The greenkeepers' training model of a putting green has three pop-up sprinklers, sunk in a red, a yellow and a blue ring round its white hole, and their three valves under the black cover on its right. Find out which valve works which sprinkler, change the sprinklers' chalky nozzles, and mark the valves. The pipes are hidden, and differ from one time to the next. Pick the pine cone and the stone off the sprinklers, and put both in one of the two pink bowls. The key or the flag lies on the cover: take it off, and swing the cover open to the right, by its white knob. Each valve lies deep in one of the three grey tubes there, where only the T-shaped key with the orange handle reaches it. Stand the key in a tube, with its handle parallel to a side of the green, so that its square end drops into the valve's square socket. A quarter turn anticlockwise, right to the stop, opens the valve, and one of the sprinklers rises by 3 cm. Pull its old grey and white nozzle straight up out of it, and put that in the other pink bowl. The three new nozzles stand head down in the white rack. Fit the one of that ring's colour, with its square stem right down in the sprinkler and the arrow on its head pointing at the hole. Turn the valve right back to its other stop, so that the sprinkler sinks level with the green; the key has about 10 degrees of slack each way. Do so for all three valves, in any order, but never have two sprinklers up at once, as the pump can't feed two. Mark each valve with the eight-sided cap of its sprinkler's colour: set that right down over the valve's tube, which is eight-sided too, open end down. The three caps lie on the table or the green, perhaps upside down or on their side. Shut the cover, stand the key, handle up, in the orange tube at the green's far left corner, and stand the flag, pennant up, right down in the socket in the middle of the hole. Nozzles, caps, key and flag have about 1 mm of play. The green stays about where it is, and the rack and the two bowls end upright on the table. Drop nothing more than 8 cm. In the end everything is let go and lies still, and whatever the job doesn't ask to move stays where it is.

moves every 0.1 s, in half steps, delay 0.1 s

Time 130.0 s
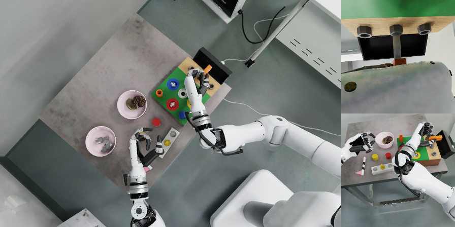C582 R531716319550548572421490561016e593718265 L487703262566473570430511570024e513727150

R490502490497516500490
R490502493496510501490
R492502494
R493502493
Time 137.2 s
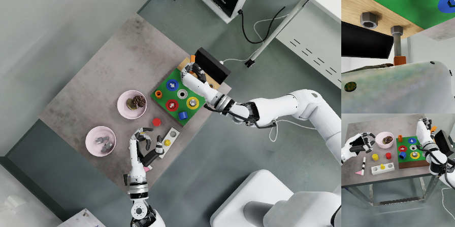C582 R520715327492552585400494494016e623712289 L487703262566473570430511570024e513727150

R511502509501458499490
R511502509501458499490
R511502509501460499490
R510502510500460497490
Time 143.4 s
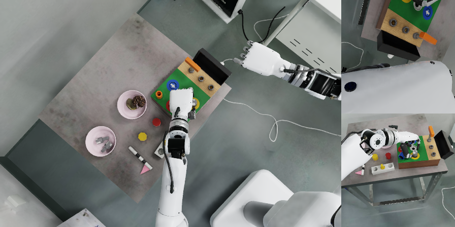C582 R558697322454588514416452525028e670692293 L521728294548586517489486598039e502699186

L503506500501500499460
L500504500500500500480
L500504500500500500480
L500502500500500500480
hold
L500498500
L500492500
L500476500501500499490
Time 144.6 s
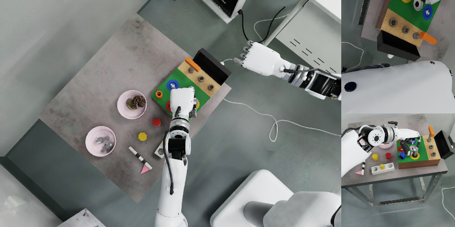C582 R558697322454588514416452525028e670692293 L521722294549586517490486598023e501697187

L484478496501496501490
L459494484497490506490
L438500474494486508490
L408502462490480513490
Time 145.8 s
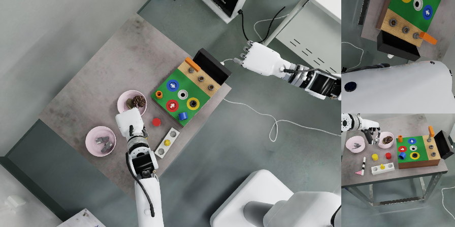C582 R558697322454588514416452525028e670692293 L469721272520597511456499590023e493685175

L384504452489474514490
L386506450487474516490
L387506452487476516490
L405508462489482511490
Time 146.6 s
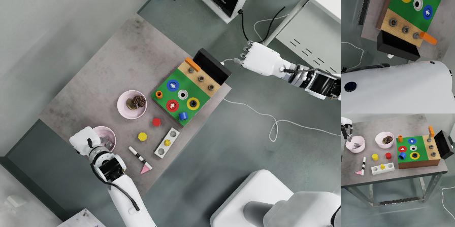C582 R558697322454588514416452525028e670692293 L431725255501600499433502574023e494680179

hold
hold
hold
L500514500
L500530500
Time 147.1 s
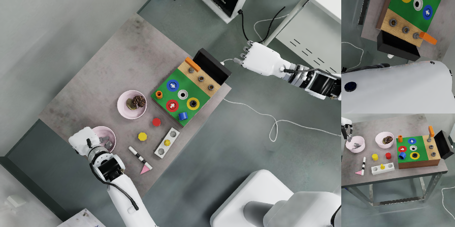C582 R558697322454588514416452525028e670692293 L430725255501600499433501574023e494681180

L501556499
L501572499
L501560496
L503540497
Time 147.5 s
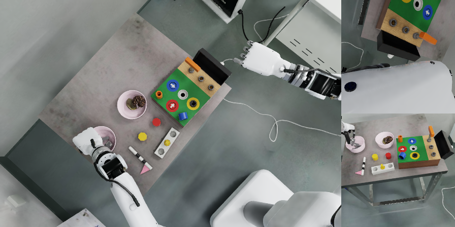C582 R558697322454588514416452525028e670692293 L430735255500600499433501574023e495685180

L501520499500498500522
L501512499499498499522
L501504499499498499515
hold
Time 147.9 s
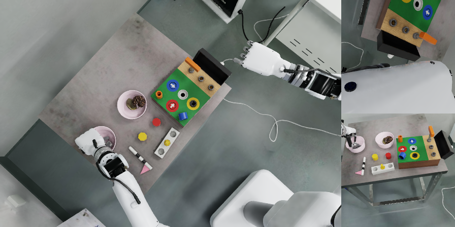C582 R558697322454588514416452525028e670692293 L430739255501600498432502574034e495687180

hold
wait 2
L500490500
L500480500
L500466500503510508500
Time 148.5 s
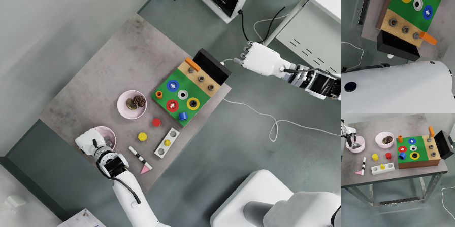C582 R558697322454588514416452525028e670692293 L431738255501600498432502573034e495686179

L499456499504518516500
L504462493506532528500
L513470493507544538500
L545486486508554545500
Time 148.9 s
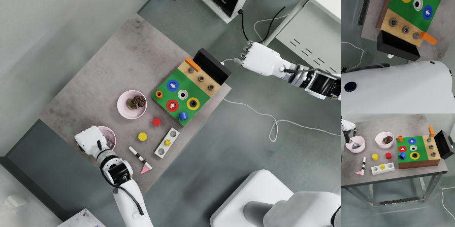C582 R558697322454588514416452525028e670692293 L432729257485599504448489585034e492686169

L569492485510558550500
L603504482508558548496
L623508482507556547500
L634512485506554545500
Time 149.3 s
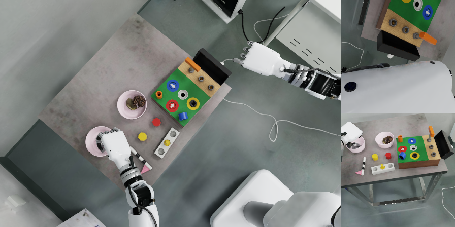C582 R558697322454588514416452525028e670692293 L449724256455586525496470595034e492689147

L634514485506552542500
L634518488507554541500
L632520487507554544500
L622526489506550542500e514522469
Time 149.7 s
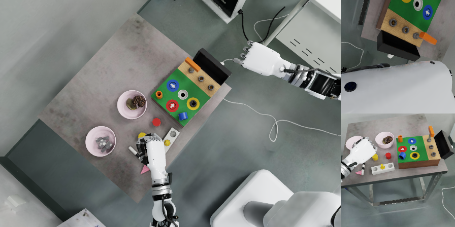C582 R558697322454588514416452525029e670692293 L478725255444565551544471585034e494690135

L612528490507548538500e513524479
L579526492504534527500
L551520494501522516500
L524508499501512507500
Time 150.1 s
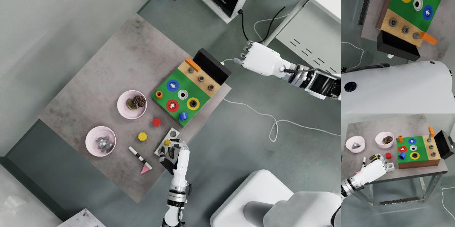C582 R558697322454588514416452525029e670692293 L498729254448548571573483566034e496693131

L506504497
hold
hold
L494512503
L490524504
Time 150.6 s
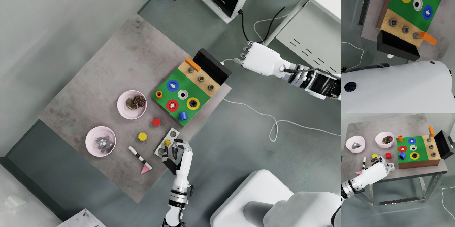C582 R558697322454588514416452525029e670692293 L500729254449546573576484563034e496694132

L484540510500502500500
L480550514
L486540511
L493524507
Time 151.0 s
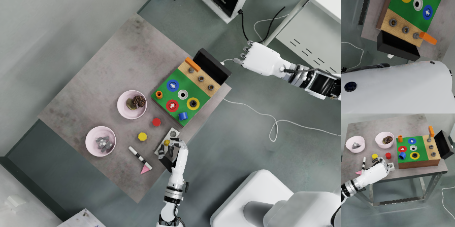C582 R558697322454588514416452525029e670692293 L497736256450546573576484563034e496697134

L496512504500502500466
L499508501500502500466
L500504500499500499492
L500504500499500499492
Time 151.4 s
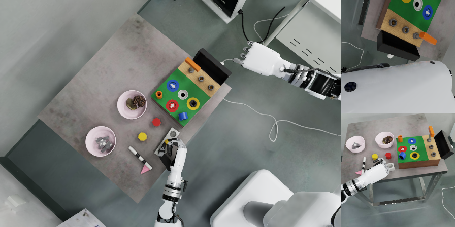C582 R558697322454588514416452525029e670692293 L496738257450546574577484562011e497699136

L500504500500500500492
hold
L501504499
hold
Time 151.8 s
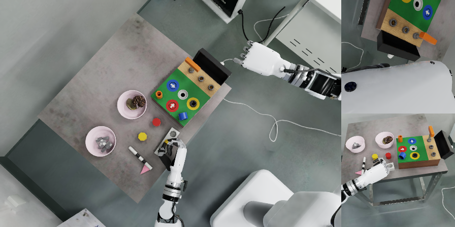C582 R558697322454588514416452525029e670692293 L496738257450546574577484562011e497699136

hold
L501504499
L501504499
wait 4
L500498500
L500494500
L500476500501500501492
L497458500
L496448501
L494450503
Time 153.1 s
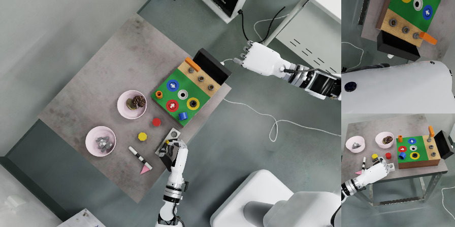C582 R558697322454588514416452525029e670692293 L497735257451546574577484562011e496697135

L496460507501498496492
L497468508499496490492
L501468518492494475492
L506462528487490462492
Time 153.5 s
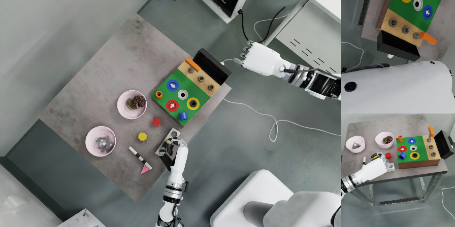C582 R558697322454588514416452525029e670692293 L497729258453552571574480564011e495694135

L510446541483488449492
L515440547479486439492
L513430552480484438492
L513434552479484436492
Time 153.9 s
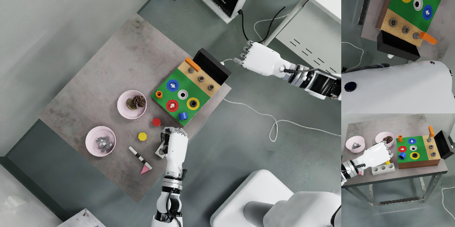C582 R558697322454588514416452525029e670692293 L499723265474579555554464576011e493690142

L513434552479484436492
L513434552479484436492e497492579
L513436552479486436492e500492582
L514440554479484436492
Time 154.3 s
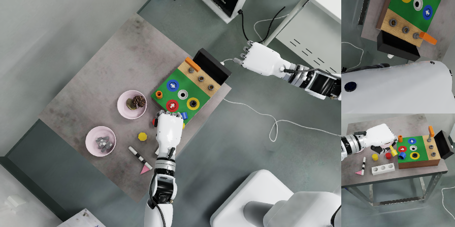C582 R558697322454588514416452525029e670692293 L502713274513592537524461589011e491688157

L511444548480486443492
L510446544482488448492
L506460534487490462492
L504470524493492476492
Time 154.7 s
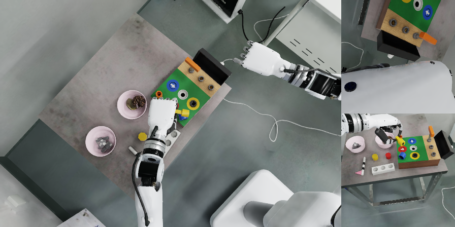C582 R558697322454588514416452525029e670692293 L504705282547585525500471596011e492685171

L501482510497496489492
L500488506
L497492503
L497492503
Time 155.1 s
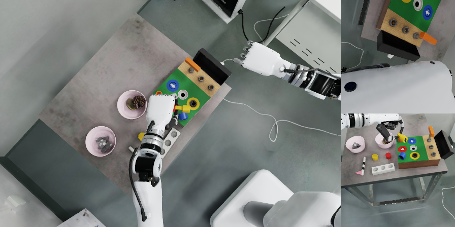C582 R558697322454588514416452525029e670692293 L505703284553581524496474596011e493684174

L499492501
L500492503
L500492503
L500492503
L499492501
L499492501
L499494501
L499494501
L499494501
L499494501
L499494501
L500496500
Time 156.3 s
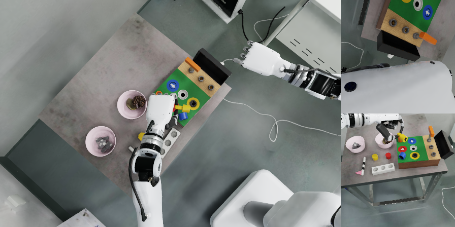C582 R558697322454588514416452525029e670692293 L505702284553581524496474596011e493684174

hold
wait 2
R490500490504492504500
R482498479508484508500
R465504459517468520507
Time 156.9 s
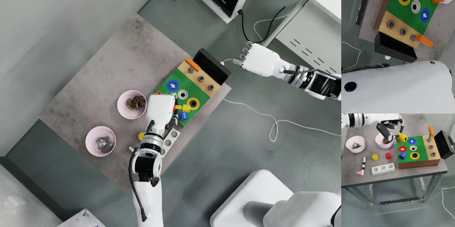C582 R556696321451586514416449520029e670693293 L505702284553581525496473596011e493684174

R448506442525456528507
R442520431527448530509
R434518425528442534508
R429516424527442535509
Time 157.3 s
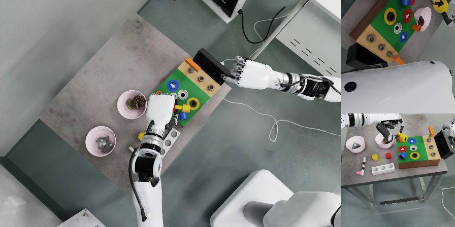C582 R544694307429569509430431479035e670699291 L505702284553581525496473596011e493684174

R425508425528442537507
R422500428527444538506e390566500
R421492429525446537505e371552501
R424498438517458528500
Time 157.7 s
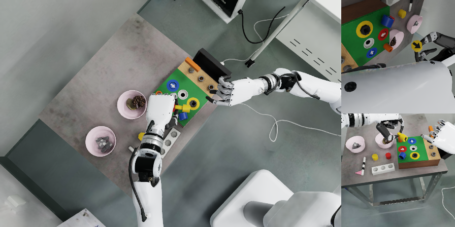C582 R530697292413549489467428440040e655710291 L505702284553581525496473596011e493684174

R428496453513472521500
R441498472507486513500
R449502483500496506500
R467504490
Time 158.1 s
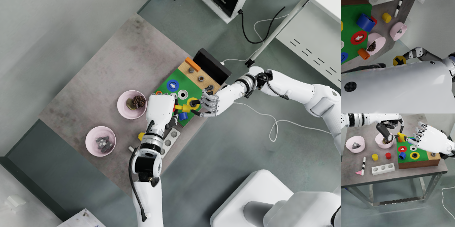C582 R518698284411540477487430430041e636714290 L505702284553581525496473596011e493684174

R479506490
R489504497501500501460
R493502499500500500460
R497500500500500500481
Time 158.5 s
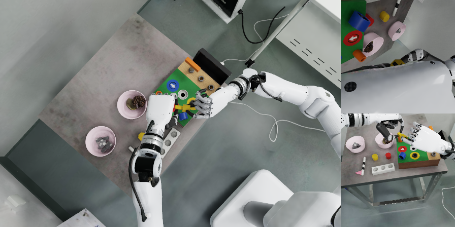C582 R514699282411539477488430430023e632715289 L505702284553581525496473596011e493684174

R497500500500500500481
R500500500500500500481
hold
L501500501500500500521
L499498501500500500521
L499496501500500500513
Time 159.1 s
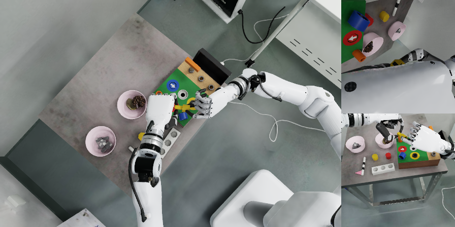C582 R514699282411539477488430430023e631715289 L504702284553581525496473596017e493684174

L497496500
L494492500
L490486501
L480470503
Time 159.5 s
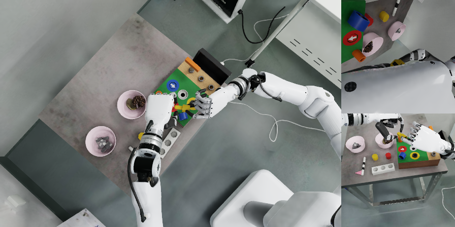C582 R514699282411539476488430430023e631715289 L504701284553581525496473596023e493683175

L473456504
L476458504
L484470504
L493486501
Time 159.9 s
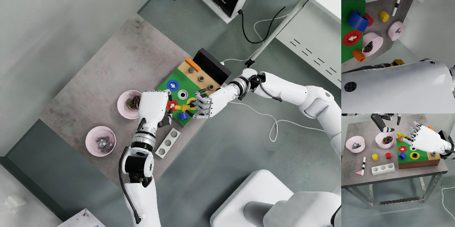C582 R514699282411539476488430430023e631715289 L499694285553581525495473596023e493679177

L497494500
hold
hold
R500504503496502490490
R503508506492506483490
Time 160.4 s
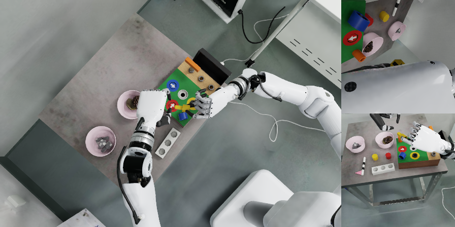C582 R514700283412540477486429431023e632714290 L499692285553581525495473596023e493678177

R510512510485512465490
R514520511477518449490
R520522514475520441490
R520526517470522436490
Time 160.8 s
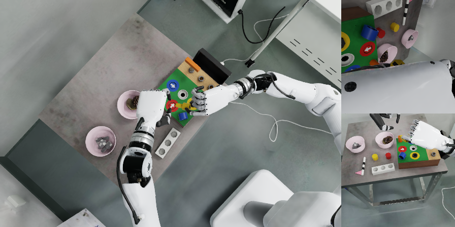C582 R515703285425562478457428445023e637712292 L499692285553581525496473596023e493678177

R518520518472522435490
R516516518473522436490e480436528
R511510520475522438490e465430527
R511500528475524438490
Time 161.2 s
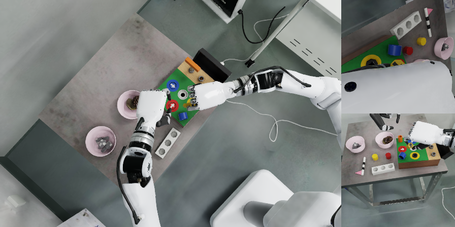C582 R519712288460586469418451471023e635703296 L499692285553581525496473596023e493678177

R504502524473522442490
R501504518473520445490
R496506513480516458490
R493508507487512470490
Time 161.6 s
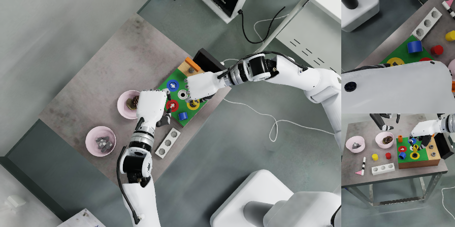C582 R522716293493589454401489492023e624692298 L499692285553581525496473596023e493678177

R494512500493506484490
R493508499
R497506500
hold
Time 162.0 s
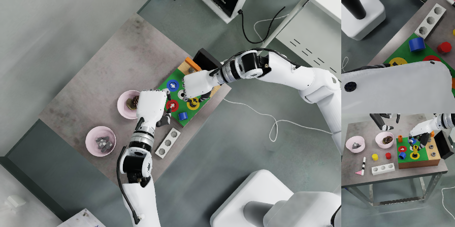C582 R522718293500587451400498496023e619689297 L499692285553581525496473596023e493678177

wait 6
R499502499499498499490
R499504499499496496490
R500506497
R497506497
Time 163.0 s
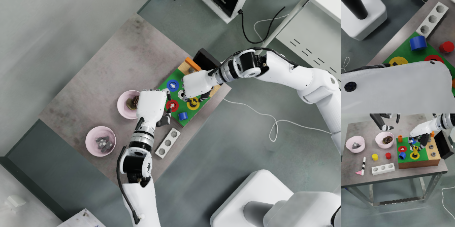C582 R522720294502587450400500495023e618689297 L499692285553581525496473596023e493678177

R499510499
R500514500
R501512499
R501512499
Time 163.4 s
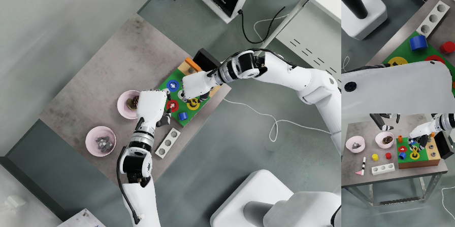C582 R521722294503587450400500495023e618690296 L499692285553581525496473596023e493678177

R500512500
R501512499
R501512499
R500512500
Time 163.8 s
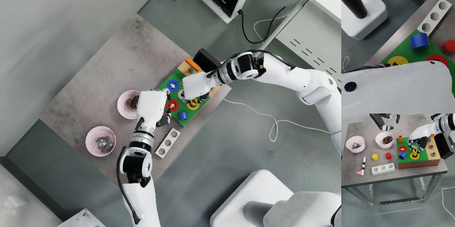C582 R521724294503587450400500495023e618691296 L499692285553581525496473596023e493678177

R500510500
R500510500
R501512499
R501512499
